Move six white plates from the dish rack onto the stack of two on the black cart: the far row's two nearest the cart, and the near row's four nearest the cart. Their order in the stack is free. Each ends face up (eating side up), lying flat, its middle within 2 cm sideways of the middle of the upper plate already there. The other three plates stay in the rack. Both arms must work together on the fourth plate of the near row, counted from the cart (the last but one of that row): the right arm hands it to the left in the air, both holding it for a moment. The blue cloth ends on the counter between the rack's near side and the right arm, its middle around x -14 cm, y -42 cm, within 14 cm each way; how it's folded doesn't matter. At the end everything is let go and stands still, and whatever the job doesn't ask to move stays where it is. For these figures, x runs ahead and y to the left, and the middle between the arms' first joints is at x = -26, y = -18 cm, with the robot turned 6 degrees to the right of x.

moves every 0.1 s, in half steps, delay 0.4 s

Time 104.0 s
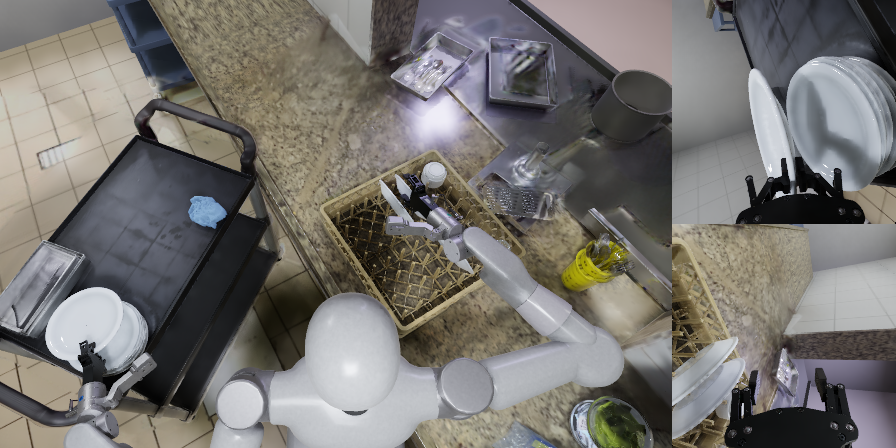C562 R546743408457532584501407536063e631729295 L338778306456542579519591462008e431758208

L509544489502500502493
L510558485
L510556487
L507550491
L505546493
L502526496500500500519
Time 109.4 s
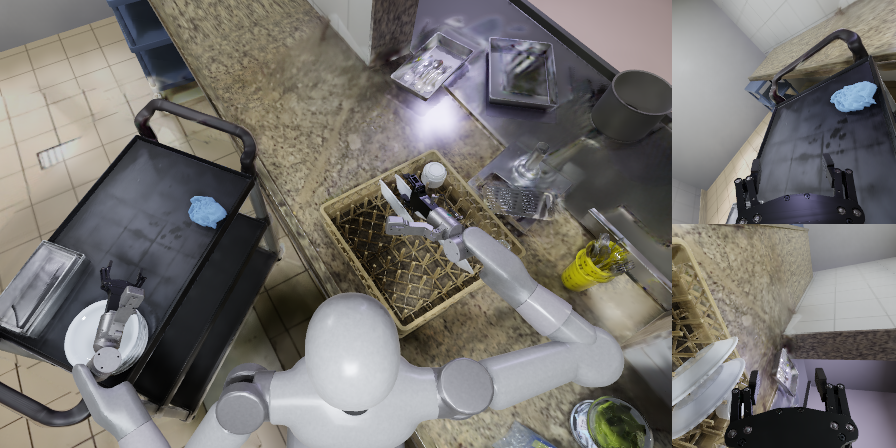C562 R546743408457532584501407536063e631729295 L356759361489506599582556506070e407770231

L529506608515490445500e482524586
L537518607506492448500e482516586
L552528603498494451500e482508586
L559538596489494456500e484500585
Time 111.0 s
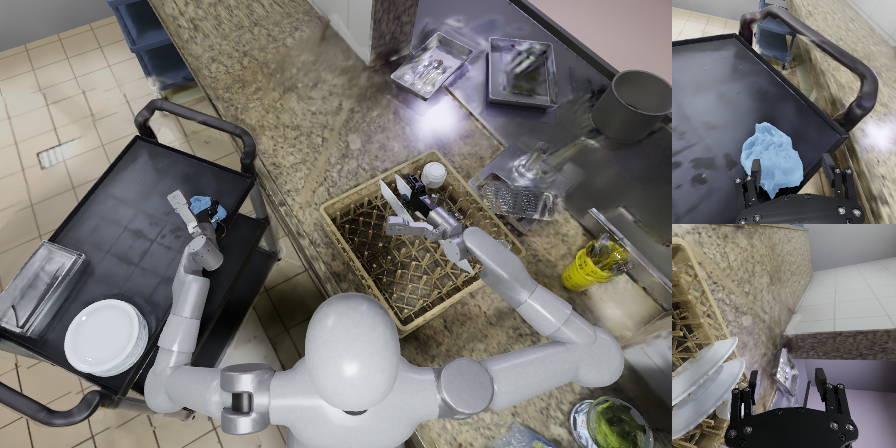C562 R546743408457532584501407536063e631729295 L394787416469553578585479548070e395770289

L500502486483498510500e496476520
L497500488487498508500e496480516
L495498491491498507500e497486510
L495496495496500503500e497492506
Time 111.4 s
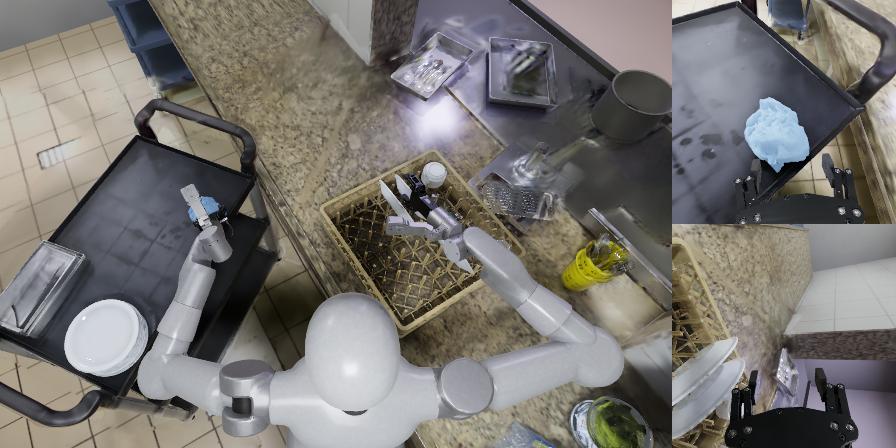C562 R546743408457532584501407536063e631729295 L396791413464564568585492552070e393765294

L496494500e498496502
L496494500
L498494500
L498494500
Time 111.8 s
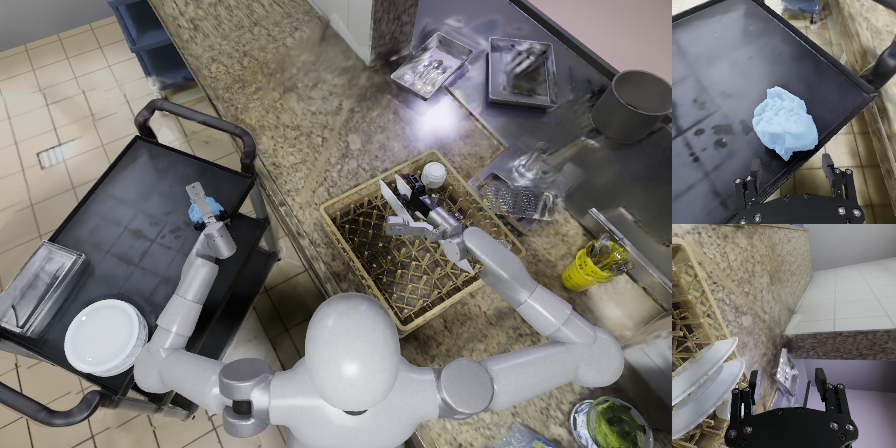C562 R546743408457532584501407536063e631729295 L396792410461567563585500553070e393762297

L498496502
L500496502
hold
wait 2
L488508519498498500500
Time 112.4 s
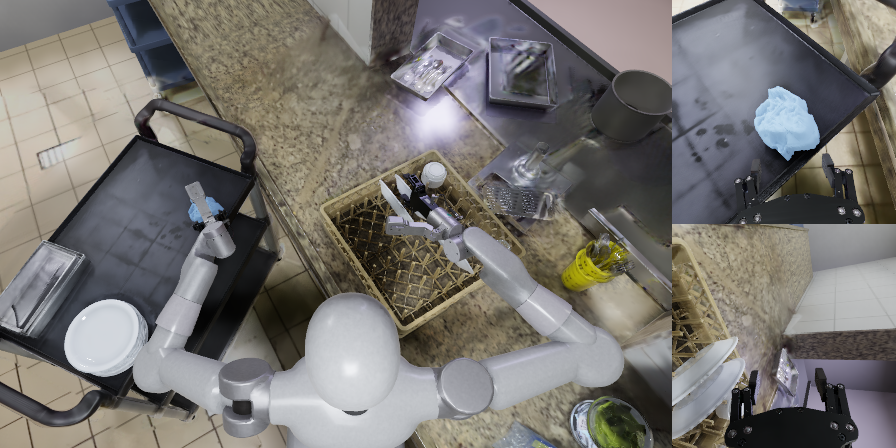C562 R546743408457532584501407536063e631729295 L395792410461567563585500553070e393762297

L475520537
L472526545496500498500
L471526543
L470524545496498498500
L473530543
L479536538496500498500
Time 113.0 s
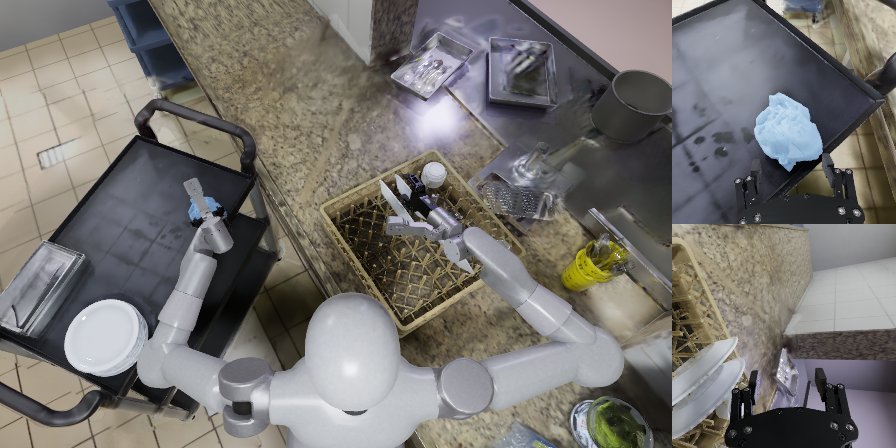C562 R546743408457532584501407536063e631729295 L391795416461568562585500553070e395763301

L483546528
L490546519
L495546509
L495544505
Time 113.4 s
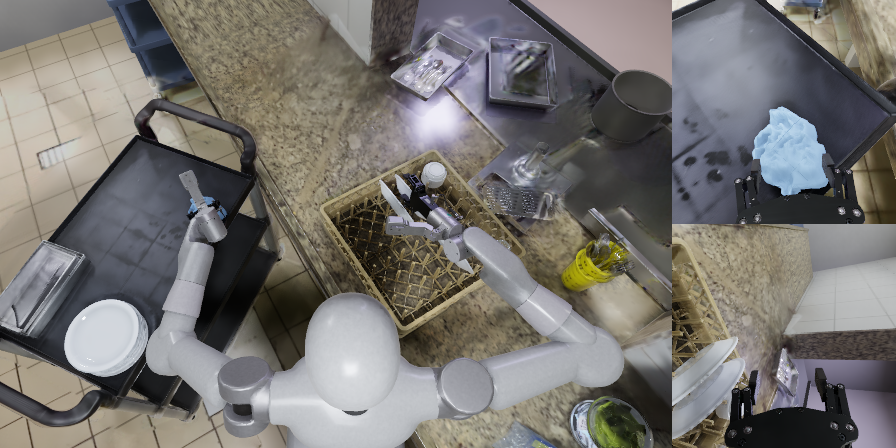C562 R546743408457532584501407536063e631729295 L386801425462570560585500553070e398763307

L496548503
L498532500498498500460
L503520494496498500460
L501516494496500500460
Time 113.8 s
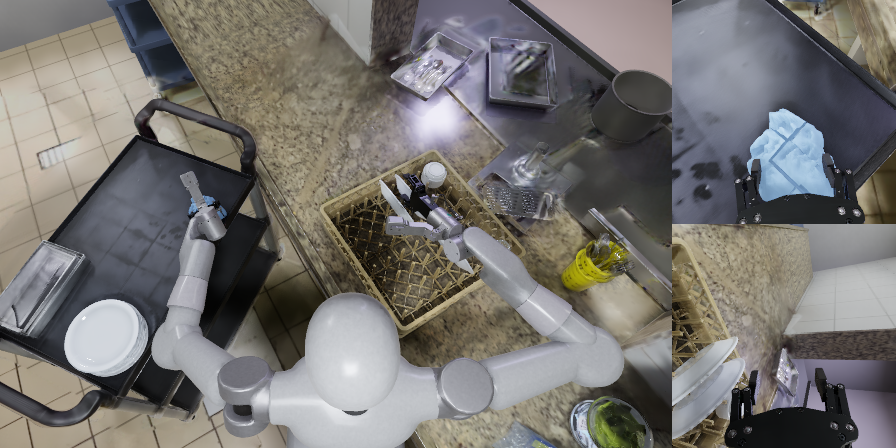C562 R546743408457532584501407536063e631729295 L384808428462570560585500553070e401763310

L501520492496500500460
L501526488494500499461
L502528486494500499474
L501528488494500499474
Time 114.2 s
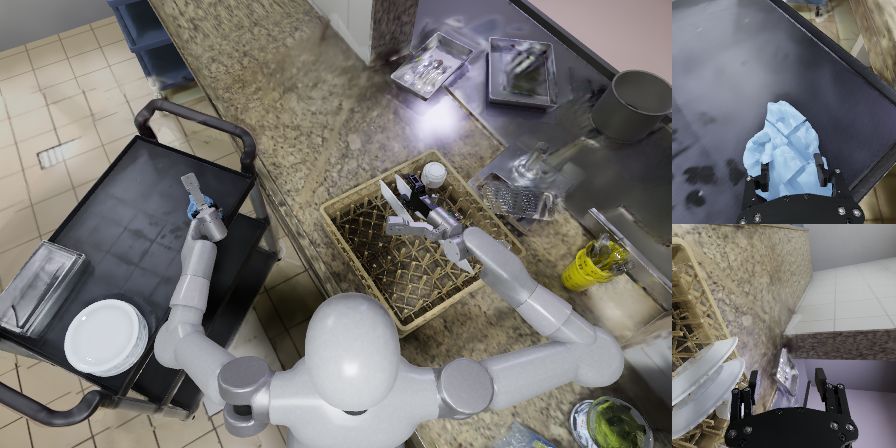C562 R546743408457532584501407536063e631729295 L383809430461569561584499554040e402764310

L501528488494500499474
L501494488494500499490
L501462488494502499490
L507436491502514500490
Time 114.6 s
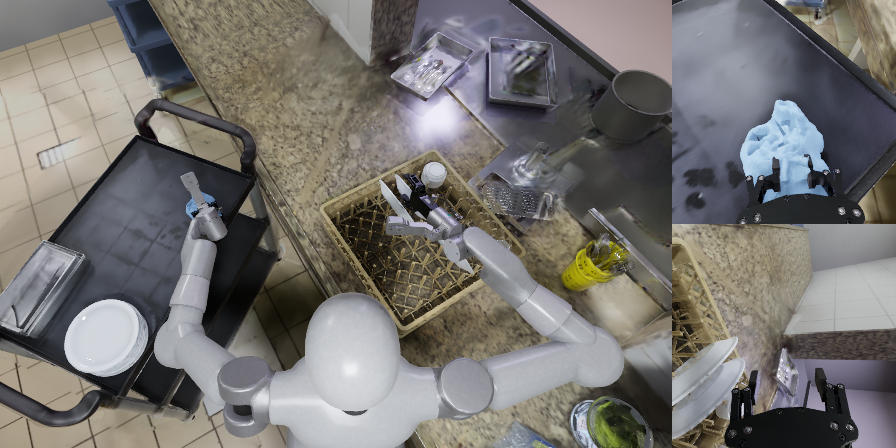C562 R546743408457532584501407536063e631729295 L383809430461569562584499554027e401764310

L509418493512526501490
L508440487514532504490
L508460483514534504490
L510468483514534504490
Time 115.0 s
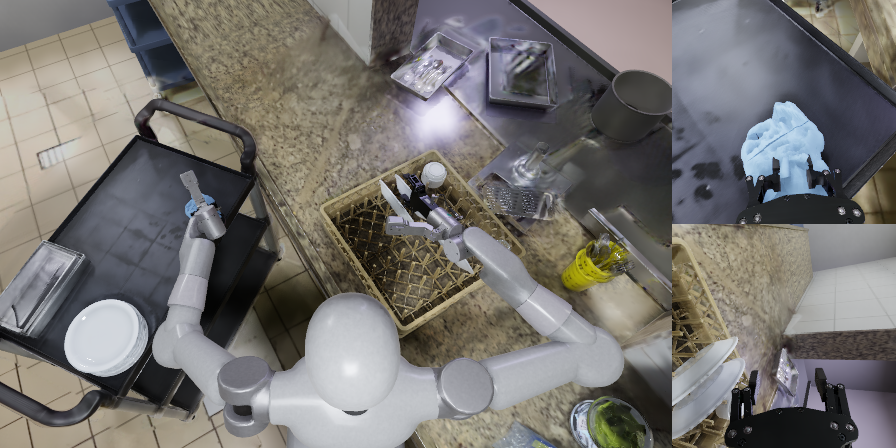C562 R546743408457532584501407536063e631729295 L385802428464570562587500550027e399762308

L506468483513534506490
L508468483513534506490
L508468481511534505490
L510468481511534505490
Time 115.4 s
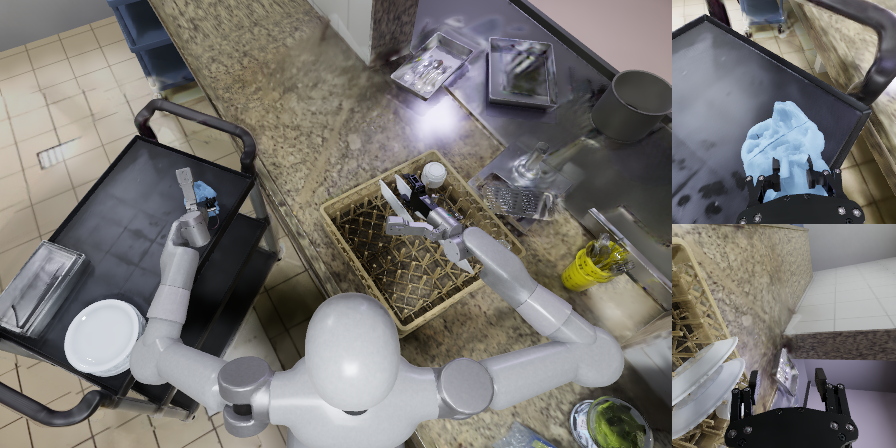C562 R546743408457532584501407536063e631729295 L388790426483560578597497524026e389755297

L508468483514534504490
L503484488508520503490
L493502495
L498506500
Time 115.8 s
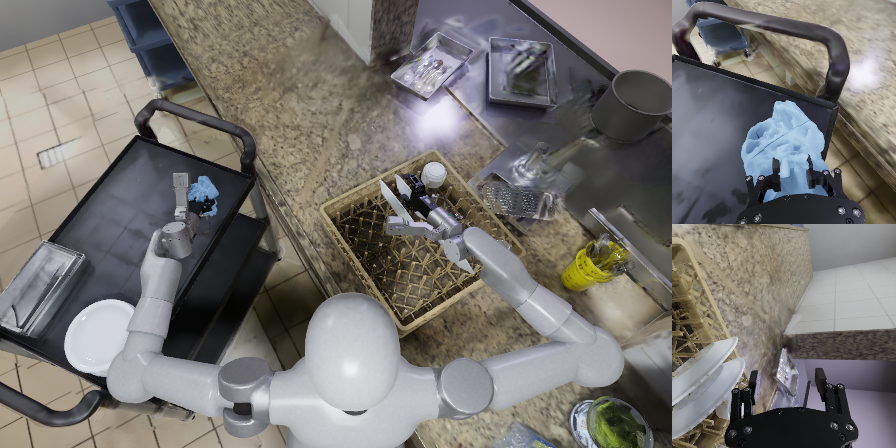C562 R546743408457532584501407536063e631729295 L391782423503552586600499497026e384749289

L500504500
hold
hold
L529502489502510498490
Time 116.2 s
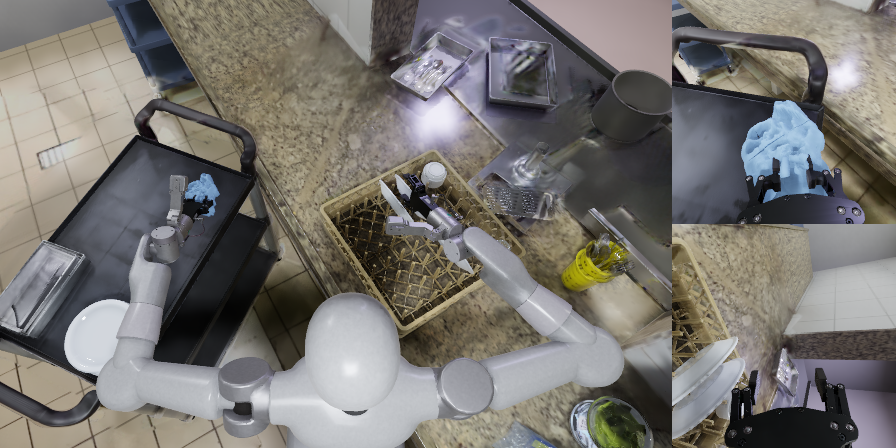C562 R546743408457532584501407536063e631729295 L391780422507550586600501492026e383746286

L559500479502520496490
L555502476502520496490
L553500478502520496490
L561500475502522496490
L563498475504522498490
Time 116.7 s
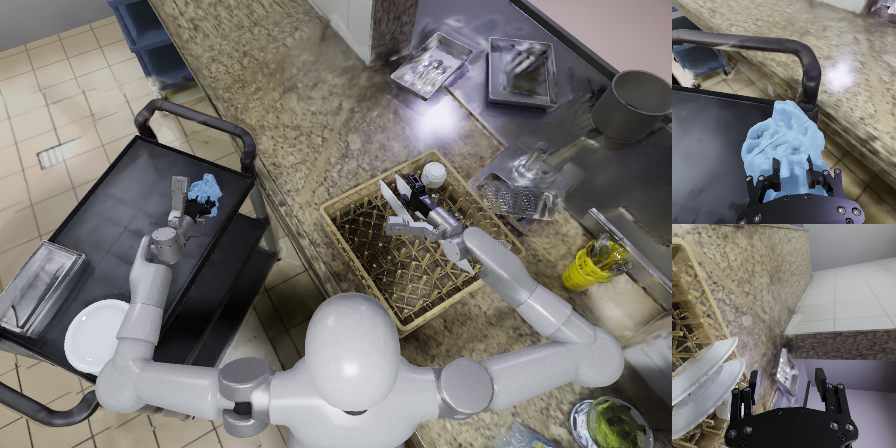C562 R546743408457532584501407536063e631729295 L398780420515548586599499483026e383745284

L564500473504522498490
L566500472502524496490
L561500475502522496490
L561500475504522498490
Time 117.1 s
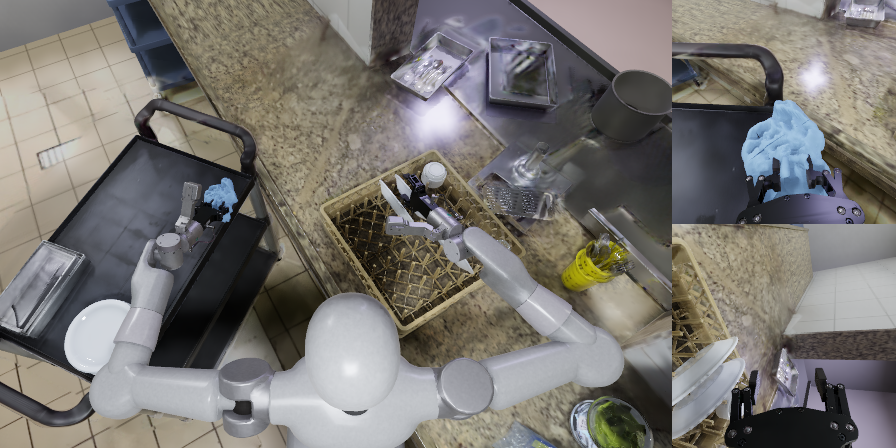C562 R546743408457532584501407536063e631729295 L410780415529545584595498468026e382743281

L568500474504524498490
L563500475502522496490
L563498475502522496490
L570498474504524497490
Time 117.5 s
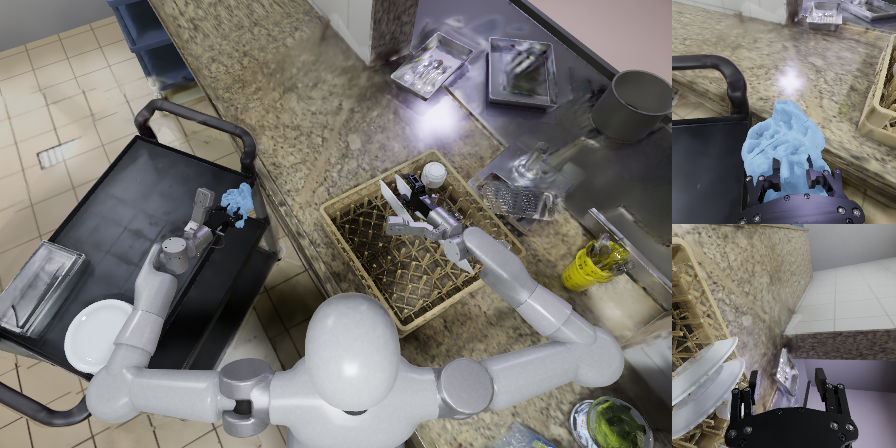C562 R546743408457532584501407536063e631729295 L422779411542542580589497455026e381743280

L567498476504522497490
L566500474502522496490
L570498474502524496490
L565496476504522497490
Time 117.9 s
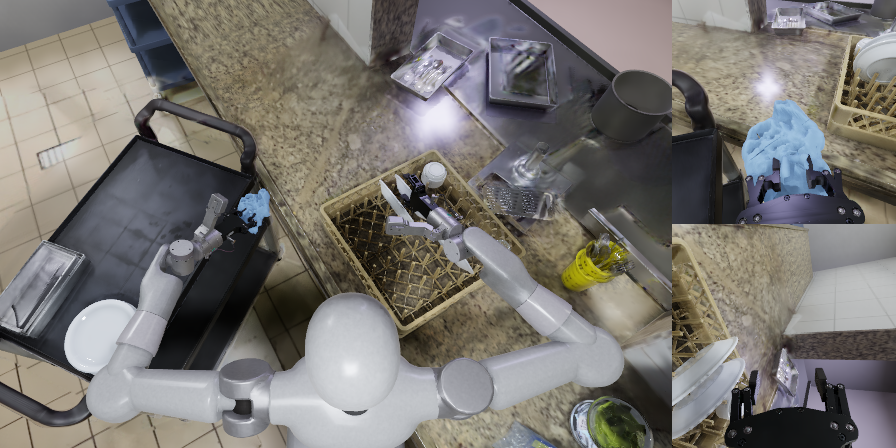C562 R546743408457532584501407536063e631729295 L435778406556539573580496440026e382743281

L565494476505522495490
L568496474504524497490
L565494476504522497490
L566492474504520497490
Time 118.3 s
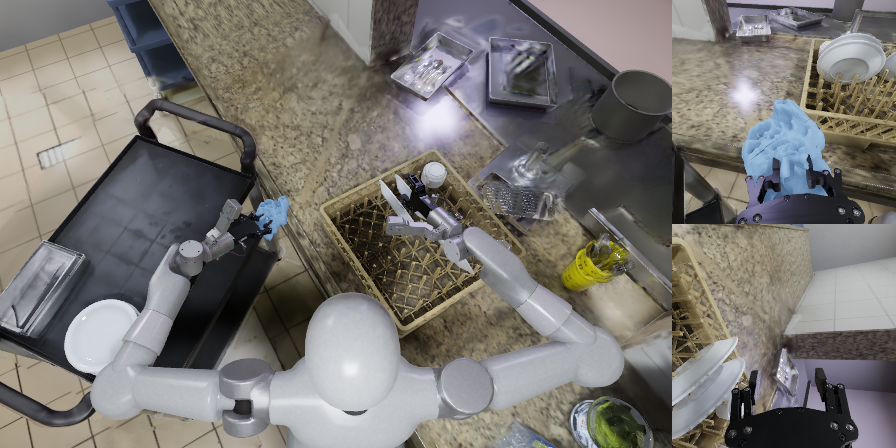C562 R546743408457532584501407536063e631729295 L449778401568536564570496428026e382746283

L568496470504520497490
L564496469504520497490
L562496467504520497490
L565496465504518497490
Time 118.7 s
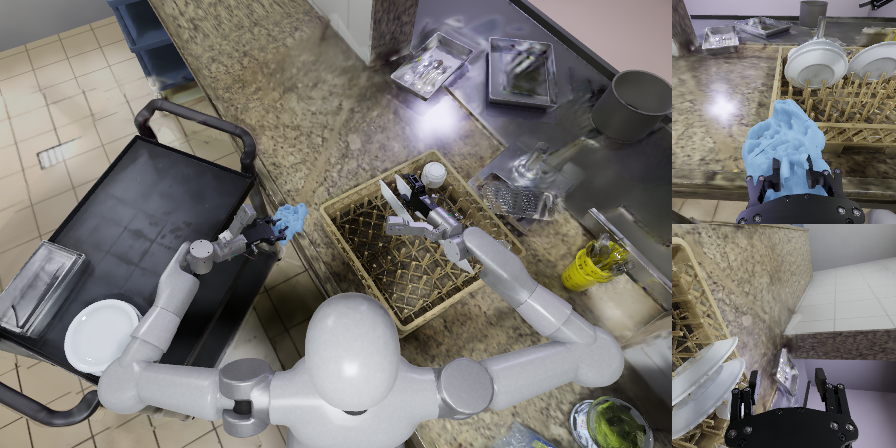C562 R546743408457532584501407536063e631729295 L462778395578533554558496418026e384749286

L563498465502518496490
L561498463502516496490
L563498461502516498490
L559500463502516498490
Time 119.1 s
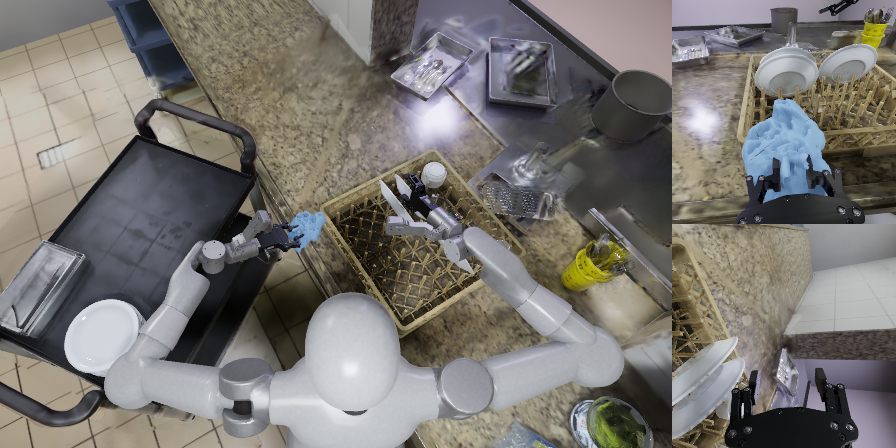C562 R546743408457532584501407536063e631729295 L475778389585530544546498411026e385752288

L557500461502514498490
L560500457502512498490
L558502457502512498490
L554506454500512498490
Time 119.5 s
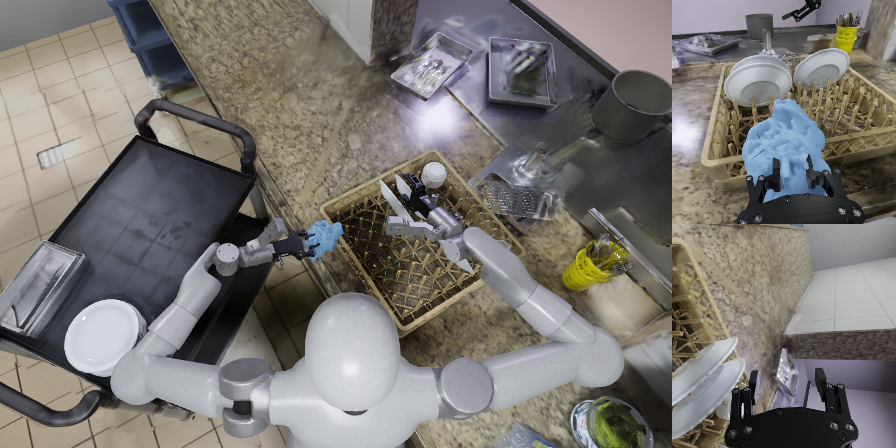C562 R546743408457532584501407536063e631729295 L487778381590528534536498407026e387755291

L556506452500510498490
L554506454500510498490
L552506450500510498490
L552506450500508500490
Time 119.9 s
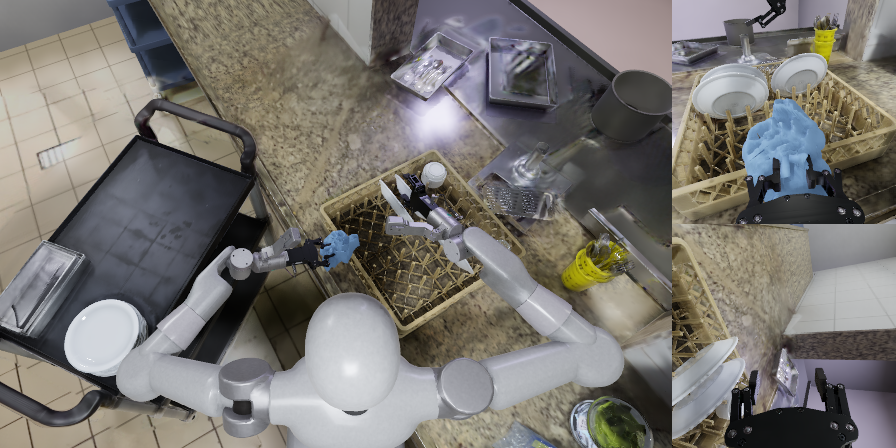C562 R546743408457532584501407536063e631729295 L498778373593526527528500404026e389758292

L550506450498508500490
L549506447500506498490
L549508445500506500490
L549508445498506500490
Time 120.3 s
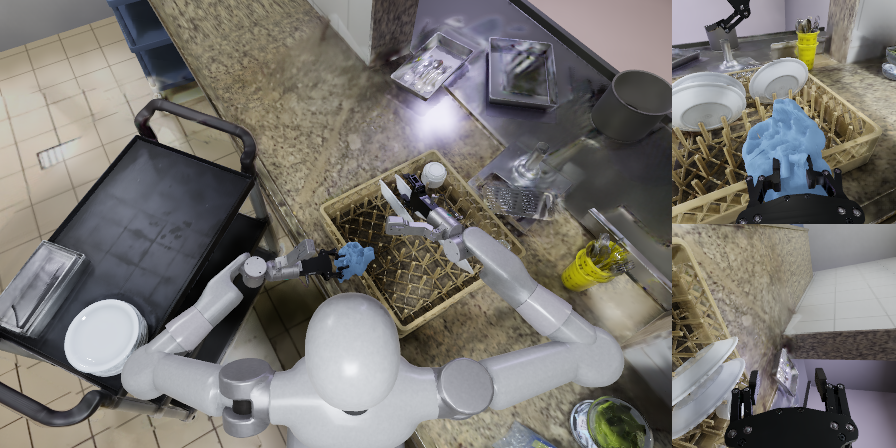C562 R546743408457532584501407536063e631729295 L508780364594525522522500403026e390761293

L548506449500506500490
L551508446500506500490
L549506447498506498490
L549506445498506498490
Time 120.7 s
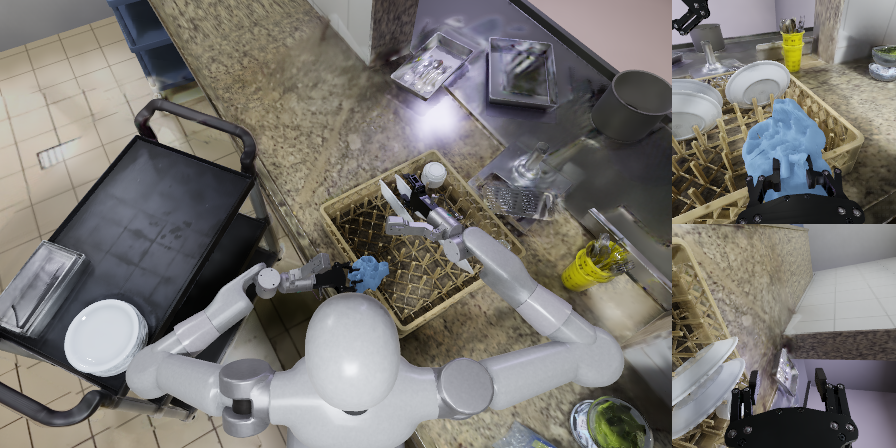C562 R546743408457532584501407536063e631729295 L518781354595525518519500402026e392764294

L549508445500506500490
L549506445498508500490
L549504447498506498490
L551504446500506498490
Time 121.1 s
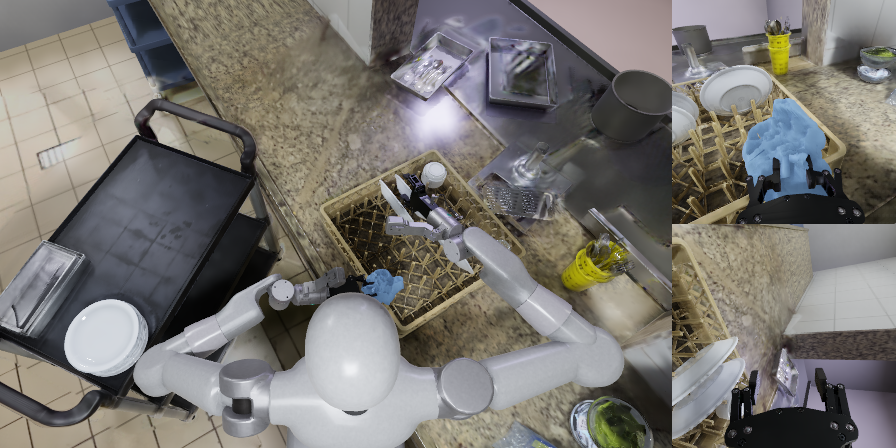C562 R546743408457532584501407536063e631729295 L528783344596525515515500401026e396768295

L547506445500506500490
L547506447498506500490
L551506444498506500490
L549504445500506498490
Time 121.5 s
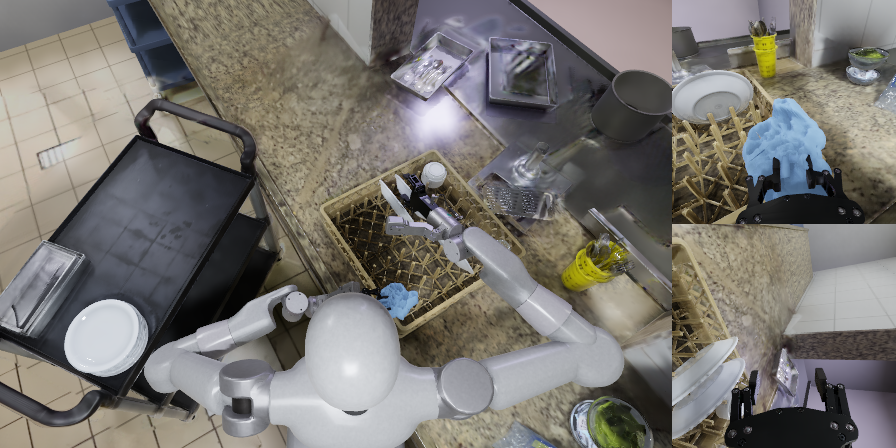C562 R546743408457532584501407536063e631729295 L538784334596525511511500401026e401773297

L549506447500506498490
L549512447498506500490
L546512449498506502490
L546524455499506506490
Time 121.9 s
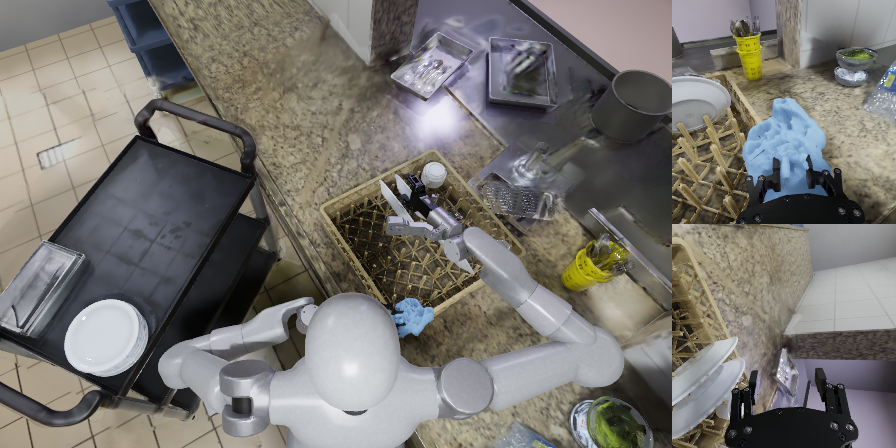C562 R546743408457532584501407536063e631729295 L547785324597524508508500400026e407779299

L549536460499506508490
L545536465499506508490
L539546477499506512490
L536560486500506516490
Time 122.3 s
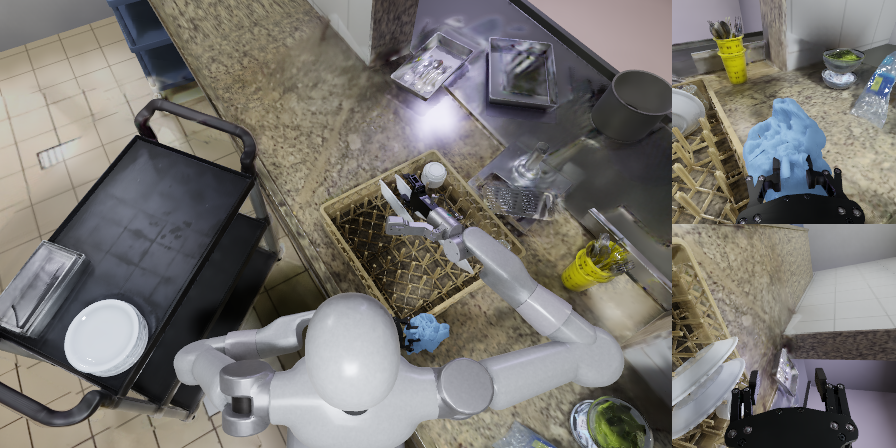C562 R546743408457532584501407536063e631729295 L557788314596526504504500400026e416785301

L531558492502506516490
L529560495502504518490
L526562499500504518490
L522556499500504516490
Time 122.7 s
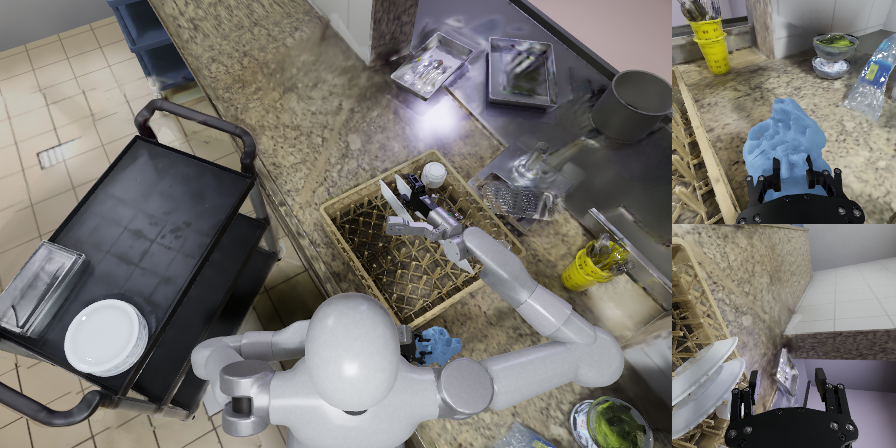C562 R546743408457532584501407536063e631729295 L565798308594534499500499400026e425788304

L514538500501504510490
L508530501
L506530503502500504490
L504530500
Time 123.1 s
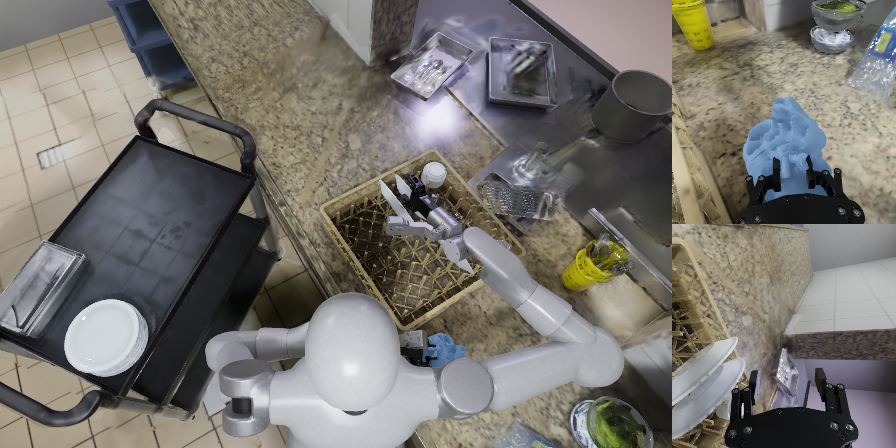C562 R546743408457532584501407536063e631729295 L570810308589545497497500400026e432789307

L504524498
L502522500500500502490
L500522500
L498522500500502504490
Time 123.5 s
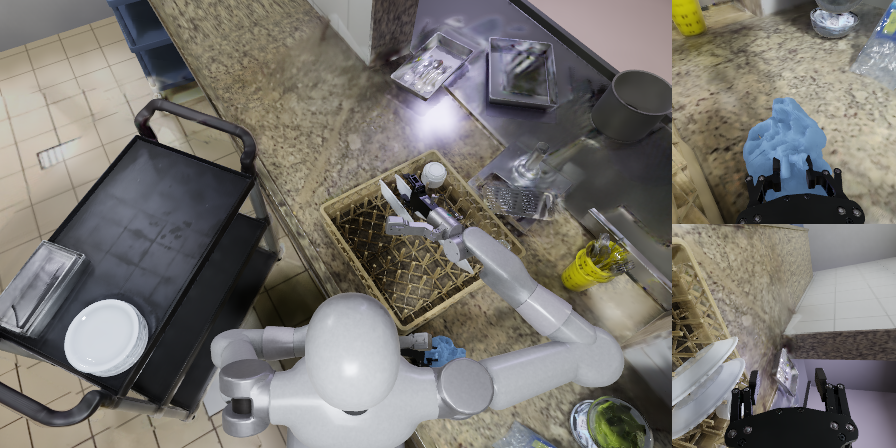C562 R546743408457532584501407536063e631729295 L572816308588548496496500400026e435790308

L496526500499500506490
L496530502499500506490
L494532501499500506490
L492532503499500508520
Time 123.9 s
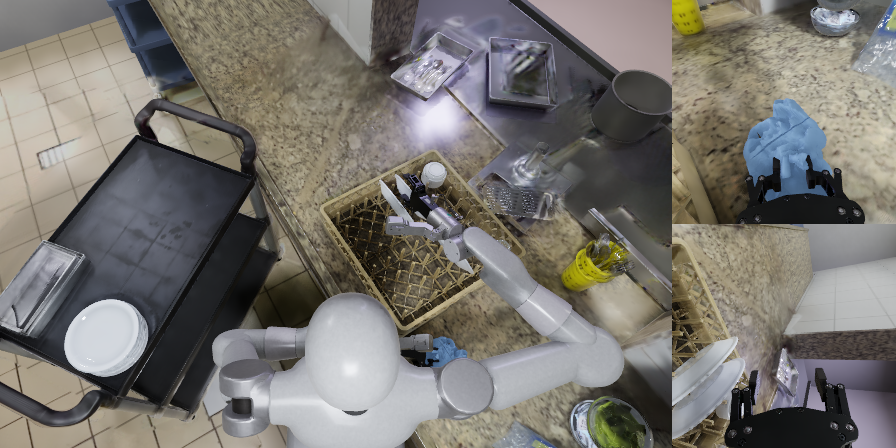C562 R546743408457532584501407536063e631729295 L573817307588547496495500400026e436790308

L490530503499498508520
L489530505499498508517
L491520505499498506500
L492518503
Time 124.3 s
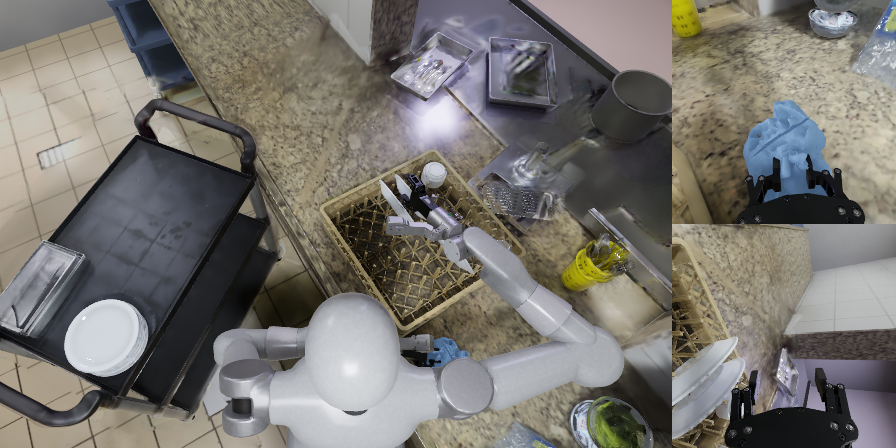C562 R546743408457532584501407536063e631729295 L574818307589546495494500400027e436790309

L492516503
L492516503
L492516503
L492516503
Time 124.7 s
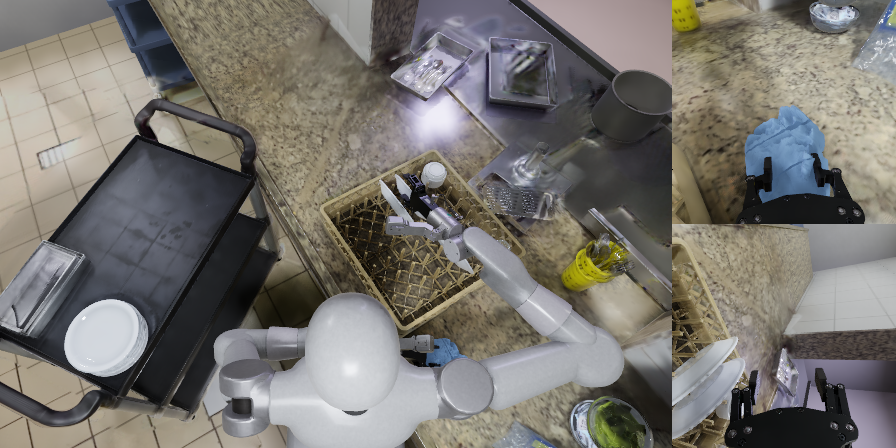C562 R546743408457532584501407536063e631729295 L574819307588548495495500400045e436790309

L492516503
L492516503
L492516503
L492516503
L492516503
L492516503
L492516503
L492516503
L492516503
L494516503
L494516503
L477492503499500506500
L463468506501500508500
L463434510501498494500
L473404507500496480500
L473398505499494472500
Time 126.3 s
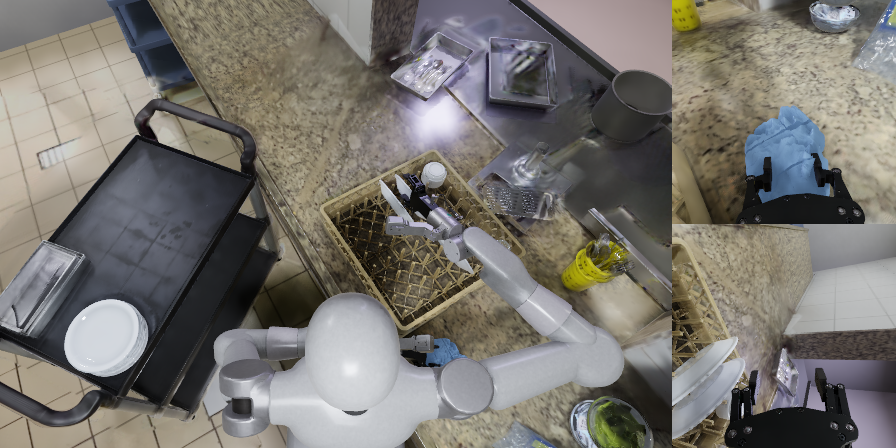C562 R546743408457532584501407536063e631729295 L572819307587549495495499400045e435789309

L476394501500494466500
L484438500500496480500
L494478499
L500492500
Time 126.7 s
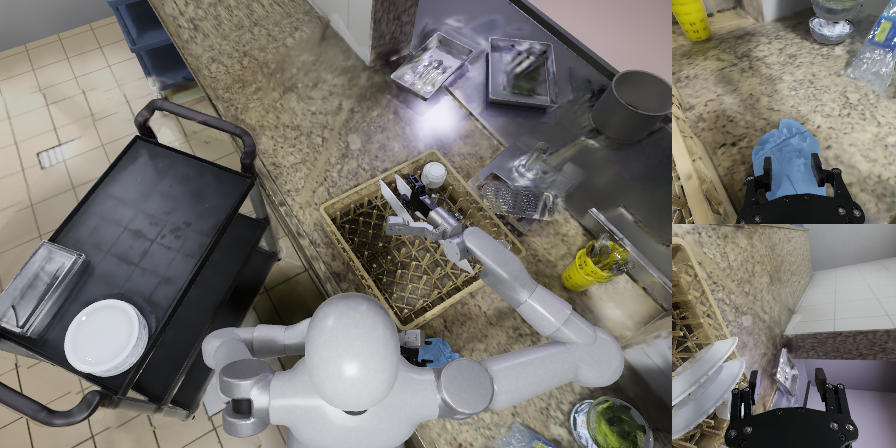C562 R546743408457532584501407536063e631729295 L565804308591541497497500400045e428787308

L500494500
L500494500
L500496500
L502496500
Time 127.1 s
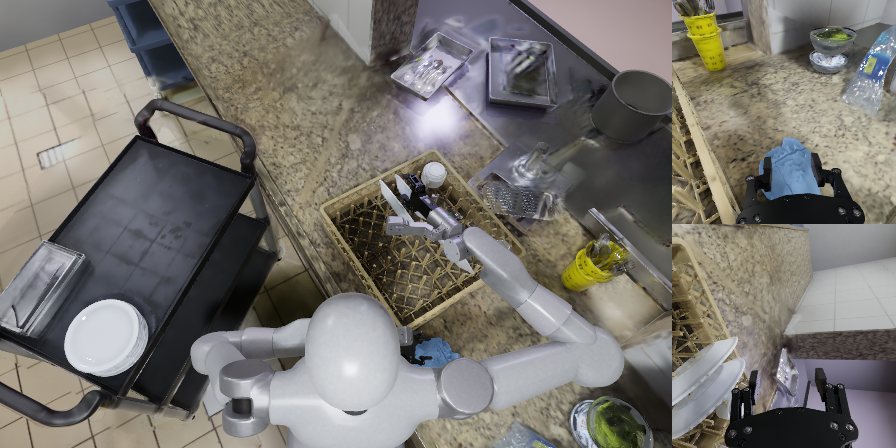C562 R546743408457532584501407536063e631729295 L563797308594533499499500400045e423786306

hold
hold
hold
hold
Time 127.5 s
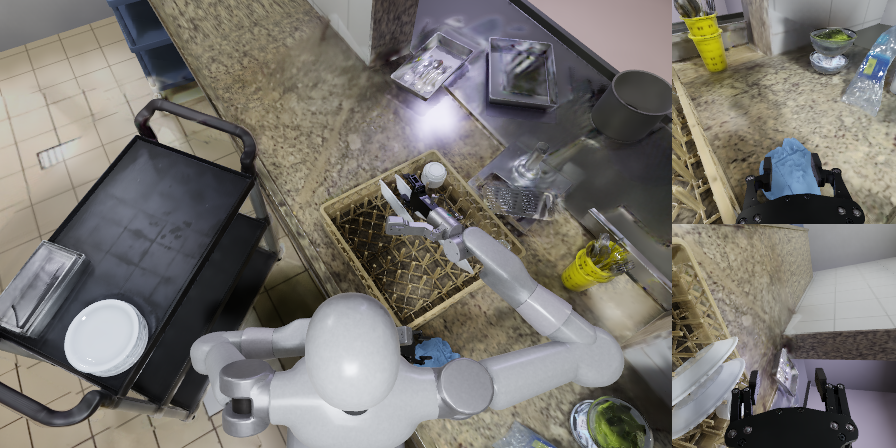C562 R546743408457532584501407536063e631729295 L563796309594533499499500400045e422786306

hold
hold
hold
hold
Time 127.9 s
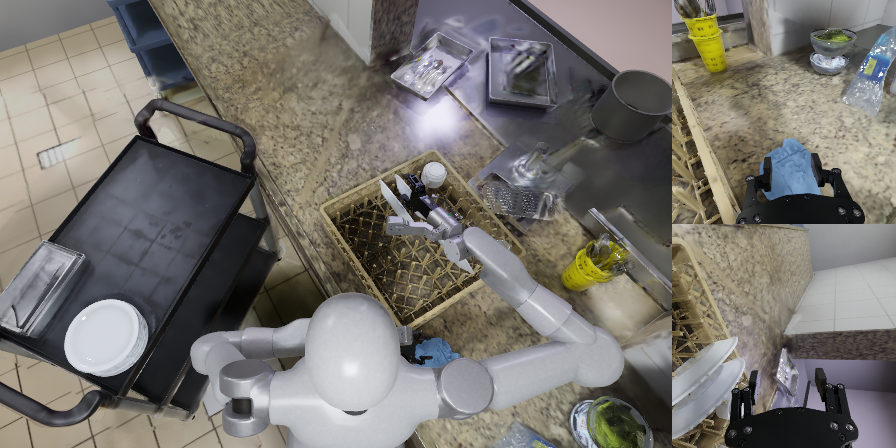C562 R546743408457532584501407536063e631729295 L563796308594533499499500400045e423786306

hold
hold
hold
hold
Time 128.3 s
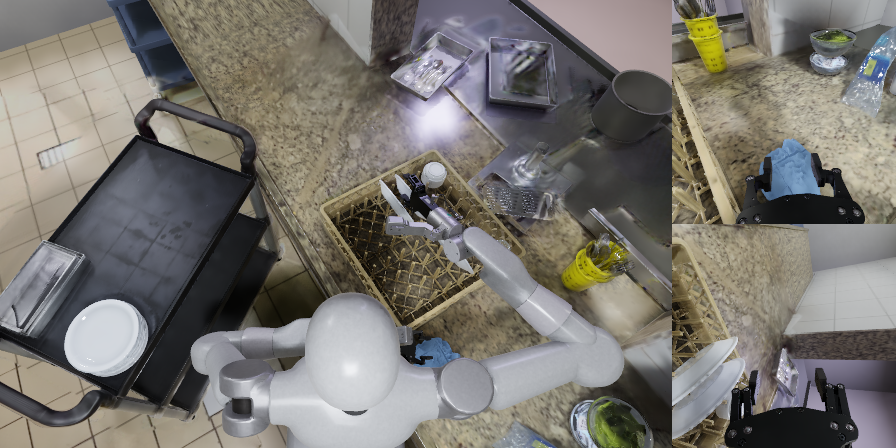C562 R546743408457532584501407536063e631729295 L563796308595533499499500400045e423786306

hold
hold
hold
hold
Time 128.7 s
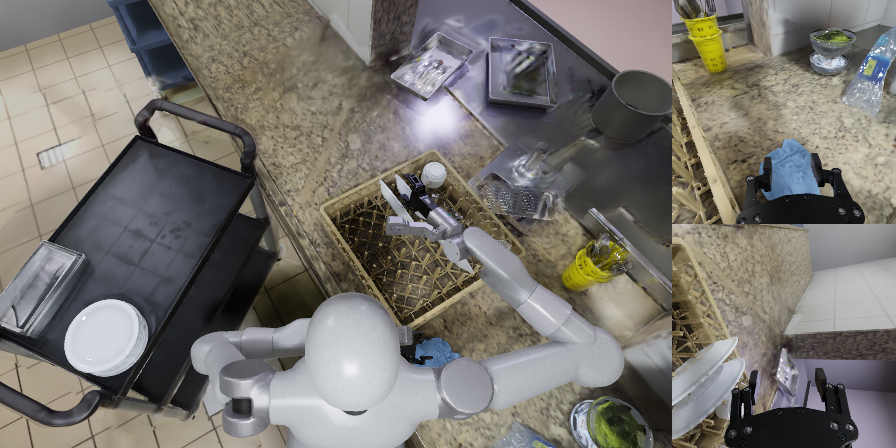C562 R546743408457532584501407536063e631729295 L563796308595533499499500400045e423786306

done
